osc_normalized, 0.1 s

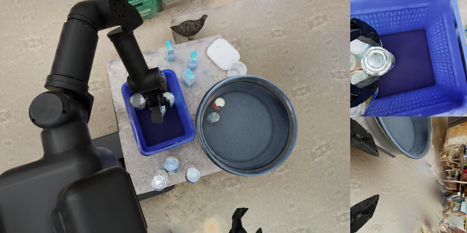R 482 -348 205, 78 19 -59, 25 -97 1, 95. L 210 265 73, -3 -17 -99, -98 17 0, 72. Camera 239 81 1113, 4 11 -99, 95 -30 1

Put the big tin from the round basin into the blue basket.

[0.000, 0.000, 0.000, 0.000, 0.000, 0.000, -1.00, -0.002, 0.002, -0.004, 0.002, -0.005, 0.001, -0.81]
